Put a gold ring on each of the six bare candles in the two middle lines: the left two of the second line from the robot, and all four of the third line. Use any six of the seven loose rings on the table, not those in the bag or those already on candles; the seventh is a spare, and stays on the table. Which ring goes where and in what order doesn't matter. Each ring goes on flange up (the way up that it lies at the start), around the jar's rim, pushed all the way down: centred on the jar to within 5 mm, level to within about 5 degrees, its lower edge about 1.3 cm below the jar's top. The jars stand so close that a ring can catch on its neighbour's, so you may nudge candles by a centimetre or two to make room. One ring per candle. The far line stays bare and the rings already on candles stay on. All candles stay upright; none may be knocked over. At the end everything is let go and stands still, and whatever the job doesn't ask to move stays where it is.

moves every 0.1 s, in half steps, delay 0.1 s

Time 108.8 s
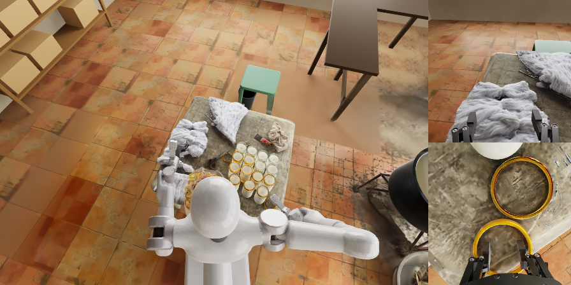C561 R593857315481595523579501562034e627722270 L444803422514525596599498486071e433800281

R500500500500500500521
R500500500500500500514
R500500500500500500510
R500500500500500500510
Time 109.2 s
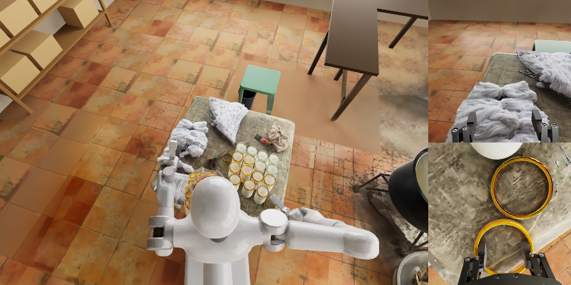C561 R593857315481595523579501562044e627722269 L444803422514525596599498486071e433800281

R500500500500500500510
R500500500500500500510
R500500500500500500510
R500500500500500500510
R500500500500500500510
R500488500500500500510
R500474500500500500510
R503452509500500500510
R506438521500502500510
R511424544503504499510
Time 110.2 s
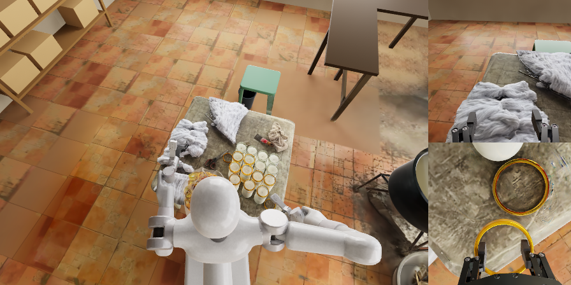C561 R593851316481596521579502562044e626718265 L444803422514525596599498486071e433800281

R512416559502506501510
R514410572504506501510
R515410576504506499510
R512412580504506499510e494492492
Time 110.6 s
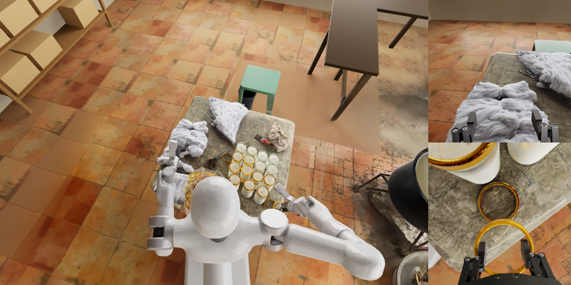C561 R596835326481596521581503558044e623714258 L444803422514525596599498486071e433800281

R509412583504506499510e499498502
R506418578503506499510
R504420583504506499510
R499424594506506500510
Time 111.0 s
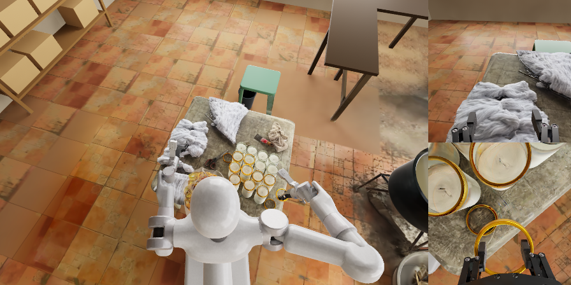C561 R597818341483596523584502554044e623715258 L444803422514525596599498486071e433800281

R495430597506506502510
R487448591506504502510
R485466584504504501510
R485476573502504501510
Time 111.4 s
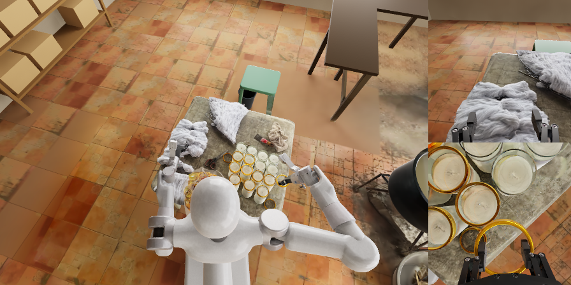C561 R597807358484595526587501550044e626721266 L444803422514525596599498486071e433800281

R484488568502504501510
R483500560500502500510
R484506549500502500510
R490502530502500501510
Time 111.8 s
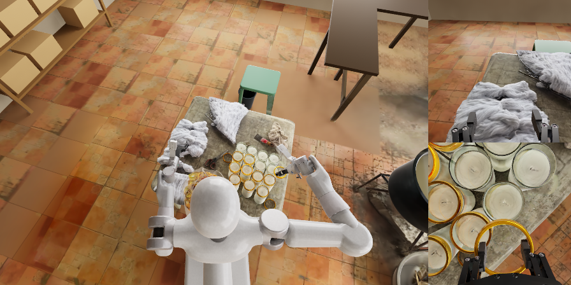C561 R594806370485595526588501547044e628727278 L444803422514525596599498486071e433800281

R493506521500500500510
R493510521500500500510
R491514520500500500510
R493512515500500500510
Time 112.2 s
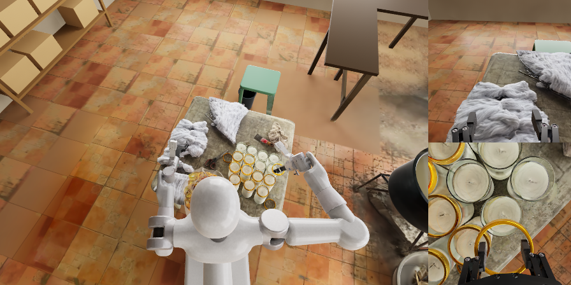C561 R593807374485595526588501547044e628729283 L444803422514525596599498486071e433800281

R494512511500500500510
R498506508500500500510
R498508506498502499510
R498510508498502499510
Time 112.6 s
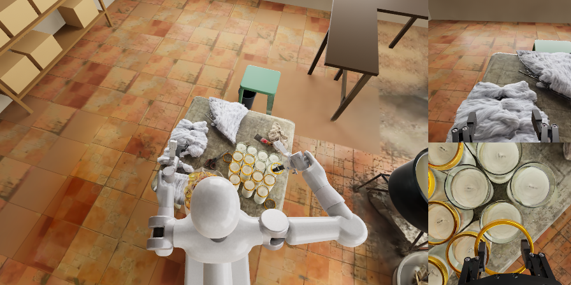C561 R592809376485595526588501547044e627730285 L444803422514525596599498486071e433800281

R495512509500500500510
R496510505500500500510
R499504502499500502510
R500502500499500502510
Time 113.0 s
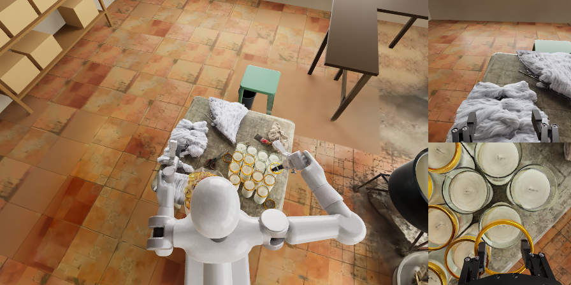C561 R591811378485595526589501546044e627731287 L444803422514525596599498486071e433800281

R500500500500500500510
R500500500500500500510
R500500500500500500510
R500500500500500500510
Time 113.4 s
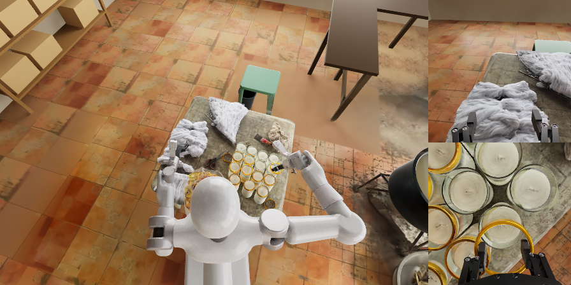C561 R592811378485595526589501546044e627731287 L444803422514525596599498486071e433800281

R497504503500500500510
R496510507500500500510
R495512509500500500510
R496510505500500500510
R496510505500500500510
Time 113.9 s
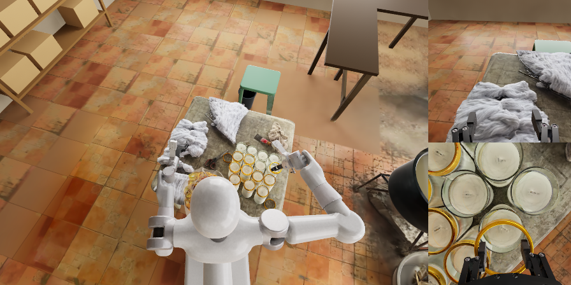C561 R591812379485595526589501546044e627732288 L444803422514525596599498486071e433800281

R496512507500500500510
R496514507500500500510
R496510505500500500510
R497510503500500500510
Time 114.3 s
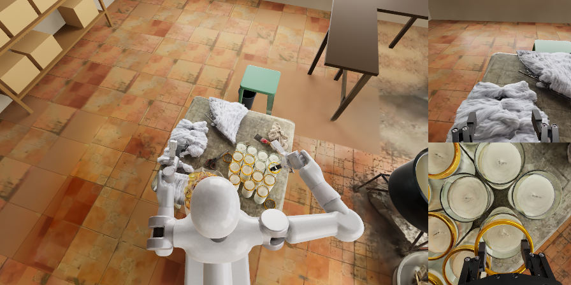C561 R590814380485595526589501546044e627733290 L444803422514525596599498486071e433800281

R498512506500500500510
R499514504500500500510
R499514504500500500510
R499514502500500500510
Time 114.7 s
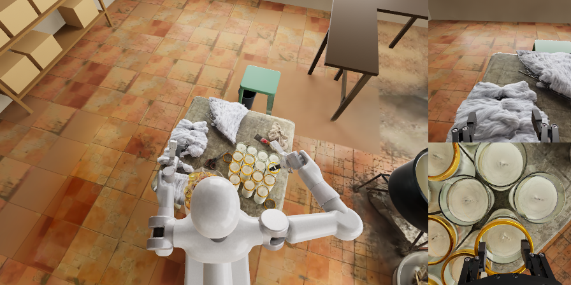C561 R589817380485595526589501547044e626734291 L444803422514525596599498486071e433800281

R499510502500500500510
R502508501500500500510
R502506501501500498510
R502508501500500500510
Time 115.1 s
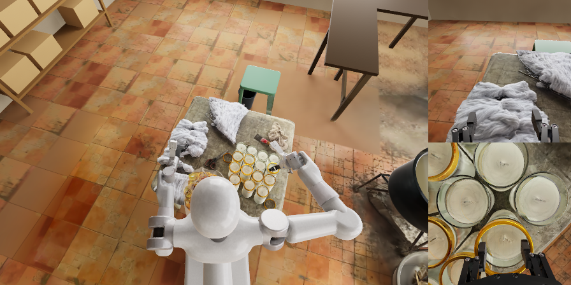C561 R589818381485595526589501547044e626734291 L444803422514525596599498486071e433800281

R498508499500500500510
R500508500500500500510
R500506500500500500510
R498506499500500500510
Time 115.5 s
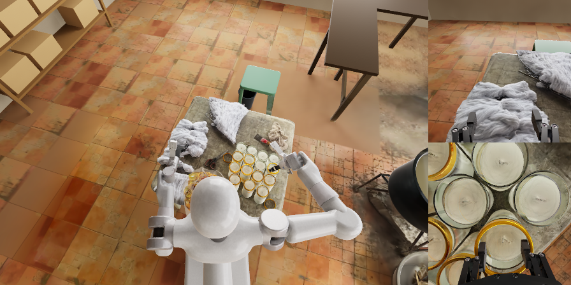C561 R589820381485595526589501546044e626734292 L444803422514525596599498486071e433800281

R500508500500500500510
R499508502500500500510e499492508
R500508500498500499510e499492508
R501502503500500500510
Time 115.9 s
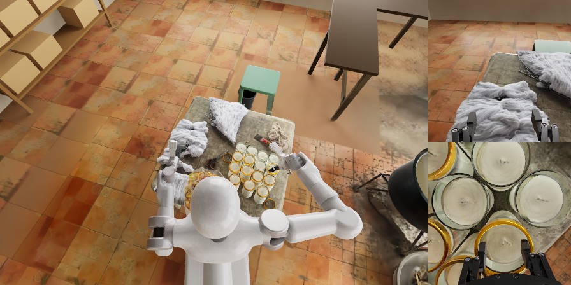C561 R589821381485595526588501547044e626734292 L444803422514525596599498486071e433800281

R500504500500500500510
R501506498500500500510
R501510498498500499510
R500500500500500500510
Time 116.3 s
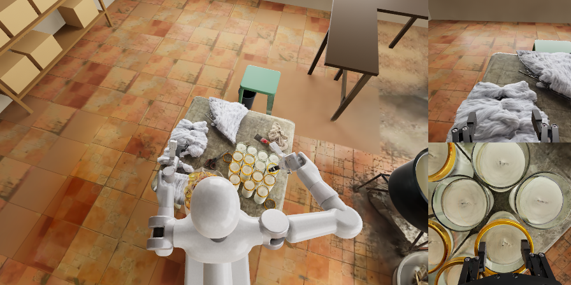C561 R589821381485595527588501547044e626733293 L444803422514525596599498486071e433800281

R500500500500500500510
R501502498500500500510
R500502500500500500510
R500502500500500500510
R501500498500500500487
R501500498500500500487
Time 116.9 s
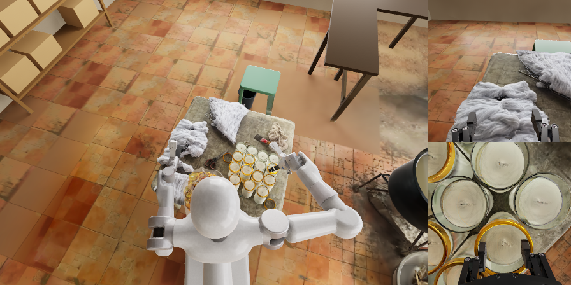C561 R589821381485595527588501547044e626733293 L444803422514525596599498486071e433800281

R500502500500500500490
hold
hold
hold
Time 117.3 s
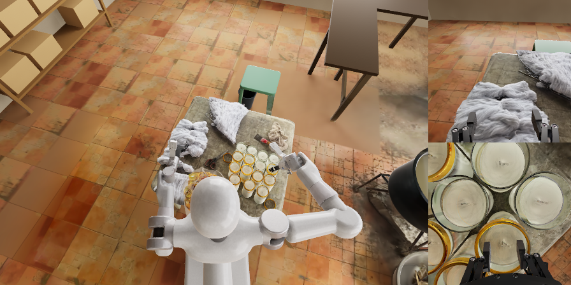C561 R589822381485595527588501547033e626733293 L444803422514525596599498486071e433800281

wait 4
R500486500500500500488
R500474500500500500488
R501458496502500501492
R502450488
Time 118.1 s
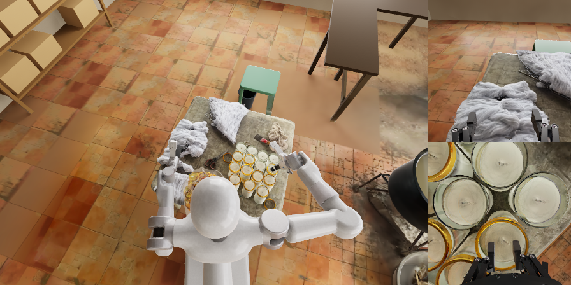C561 R589819381485595527588501547022e626733291 L444803422514525596599498486071e433800281

R507458465504498501500
R512470445
R517488428502498501500
R516502425
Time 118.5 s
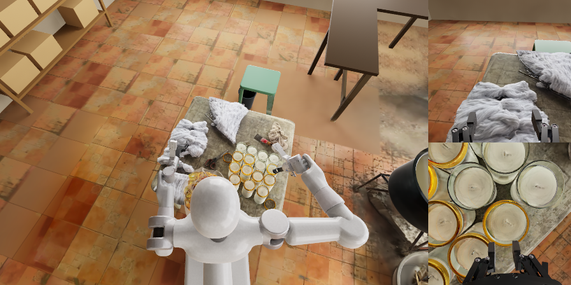C561 R591812373484594529588500548022e627729282 L444803422514525596599498486071e433800281

R515510423
R512516424497498501500
R510520425
R508524423
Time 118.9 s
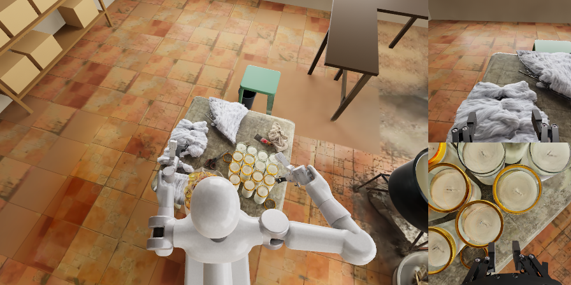C561 R593813360483594529587501549022e627724269 L444803422514525596599498486071e433800281

R504516449
R504522451
R502532444498498499500
R503540427
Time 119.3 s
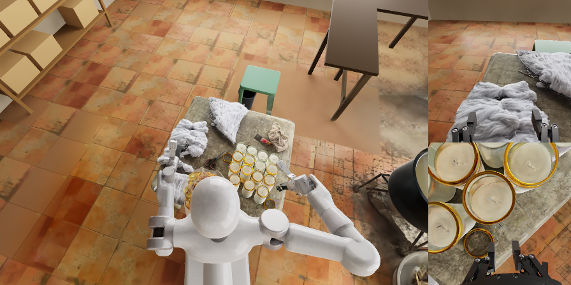C561 R594818349482594529587501550022e625720261 L444803422514525596599498486071e433800281

R500524454
R499530458e496478494
R495544456e497480501
R493556437496498501500
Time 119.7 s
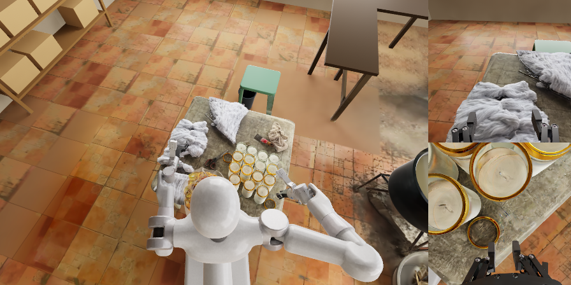C561 R594824340483594529587501550022e624716258 L444803422514525596599498486071e433800281

R490558448
R488556465
R488550477
R492530485
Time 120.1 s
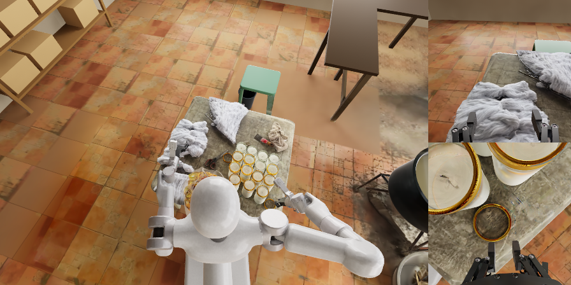C561 R592835332482595528586501550022e624716260 L444803422514525596599498486071e433800281

R494524492
R495526496
R493526496
R495520496
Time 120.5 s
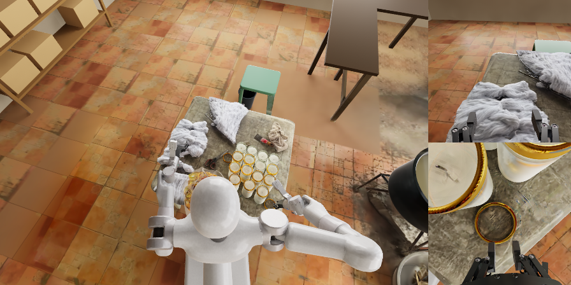C561 R591840331482595527586502551022e625718264 L444803422514525596599498486071e433800281

R494516498
R496510499
R497510497
R499514497
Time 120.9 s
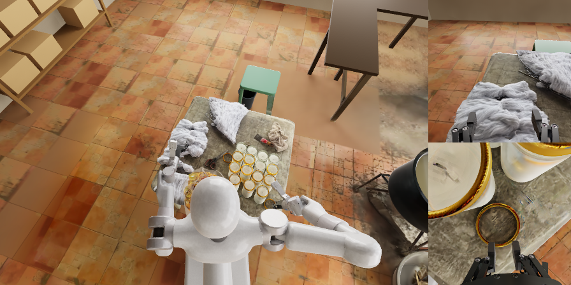C561 R590843331482595527586502551022e626719266 L444803422514525596599498486071e433800281

R496516499
R496512499
R499506497
hold
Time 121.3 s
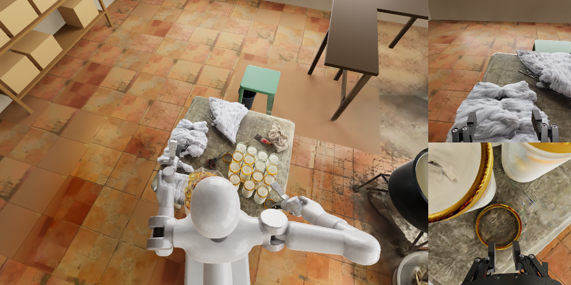C561 R590845331482595527586502551022e627721268 L444803422514525596599498486071e433800281

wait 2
R496512505
R492524512
R487532515
R487534513
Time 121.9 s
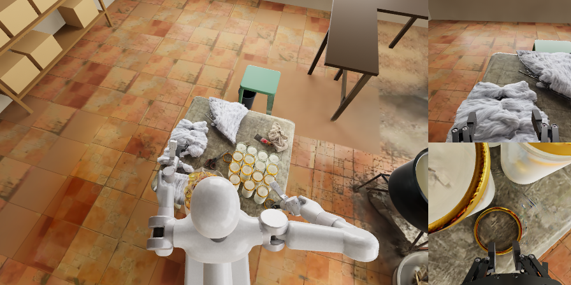C561 R589848332482595527586502550022e627723271 L444803422514525596599498486071e433800281

R489526509
R492522506
R495520503
R496518501
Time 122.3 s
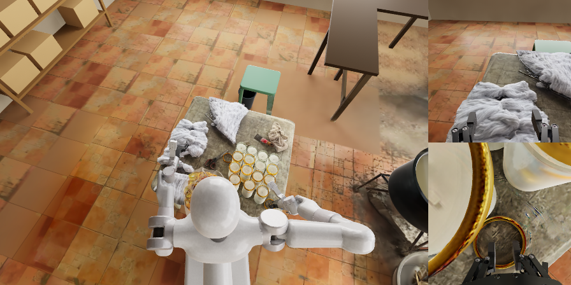C561 R588854334482595527586502551022e628727276 L444803422514525596599498486071e433800281

R497516501
R498514499
R501514498
R499512497
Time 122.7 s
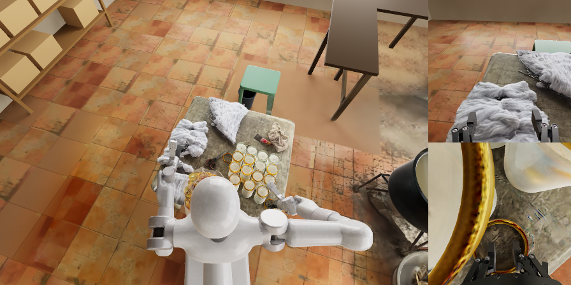C561 R587857334482595527586502551022e628729278 L444803422514525596599498486071e433800281

R500508500
R498506499
R500504500500500500507
R501502498500500500507
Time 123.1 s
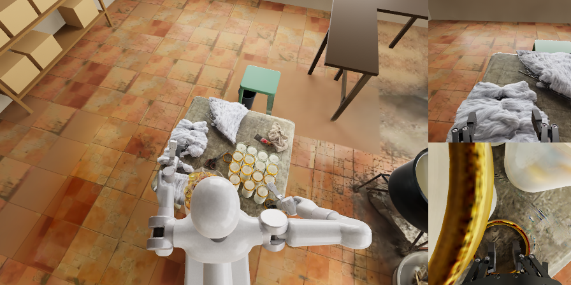C561 R587858334482595527586502551023e628729279 L444803422514525596599498486071e433800281

R501500498500500500505
hold
hold
hold
R500500500500500500528
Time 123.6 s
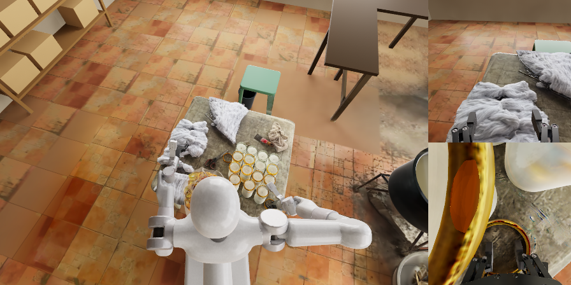C561 R587858334482595527586502551028e628730280 L444803422514525596599498486071e433800281

R500500500500500500527
R500500500500500500518
R500500500500500500510
R500500500500500500510
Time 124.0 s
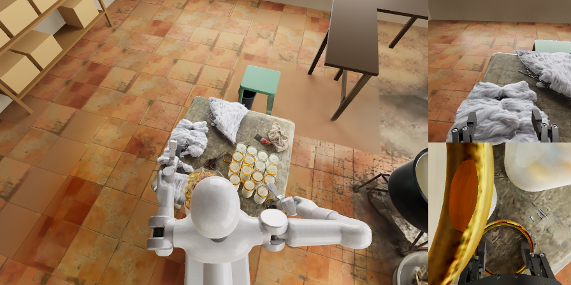C561 R587858334482595527586502551045e628729279 L444803422514525596599498486071e433800281

R500500500500500500509
R500500500500500500509
R500500500500500500510
R500500500500500500510
R500500500500500500509
R500486500500500500509
R503474499500500500510
R509448505500502500510
R516432508500502500509
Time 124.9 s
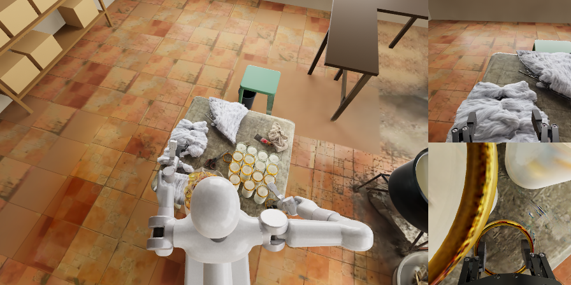C561 R588855333482595526586502551045e628727276 L444803422514525596599498486071e433800281

R526410517502504501509
R530398523501506498510
R529390535503508497510
R520386540504508499509
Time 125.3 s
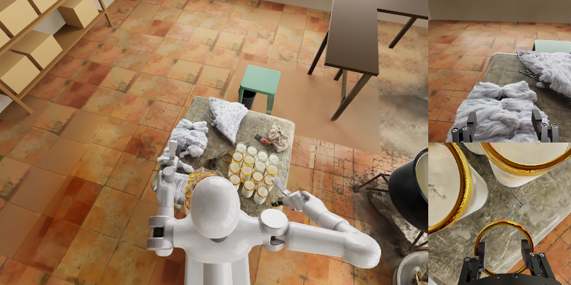C561 R592838335484595525588503548045e626720265 L444803422514525596599498486071e433800281

R509390549506508502509
R502394558506506500510
R485406571506504500510e503504509
R473414582508502502509e511514531
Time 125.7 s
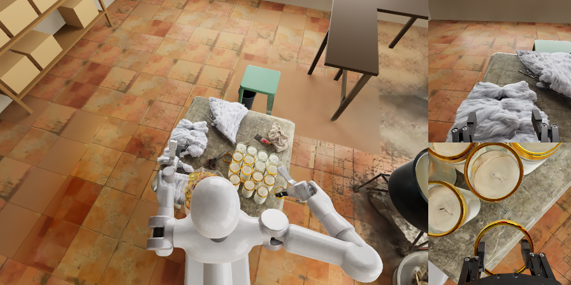C561 R594817344485595527590502543045e624717259 L444803422514525596599498486071e433800281

R467444575506498502509
R468462572506498502510
R462468570506498502510
R476478547504500501509
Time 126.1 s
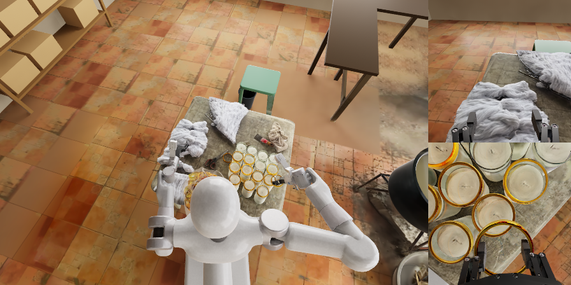C561 R588806358484594530590502543045e626721267 L444803422514525596599498486071e433800281

R472486548502498501509
R469492557500498500510
R456492570501496503509
R471494545501498503509
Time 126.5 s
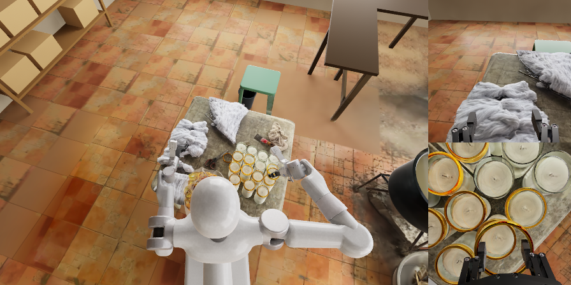C561 R583804368484594530590502543045e628727277 L444803422514525596599498486071e433800281

R472504541502498501510
R473512544498498499510
R467514544497498501509
R477506530500498500509
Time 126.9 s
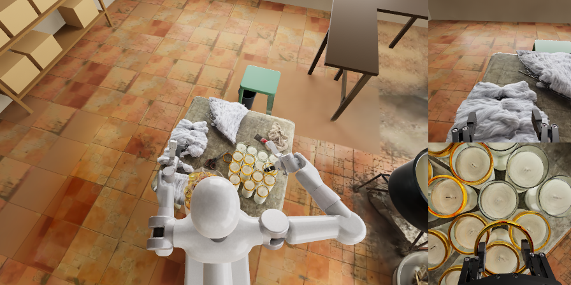C561 R578806376484594529590502544045e627731288 L444803422514525596599498486071e433800281

R484508522500498500509
R489514522500500500510
R489516520500500500510
R489514513498500499509
